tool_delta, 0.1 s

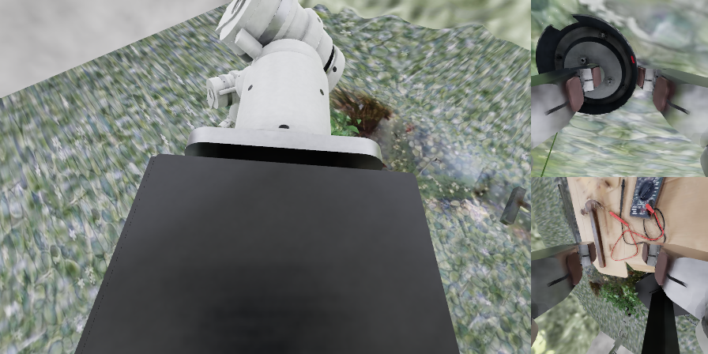R 487 373 -422, 38 89 27, -73 46 -50, 101. L -106 1225 733, 1 100 0, -82 1 58, 74. Base. Head 95 62. Camera 1236, 0 88 47, 100 0 0

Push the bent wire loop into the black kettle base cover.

R500500500500500500499 L500500501500500500499 B500500500
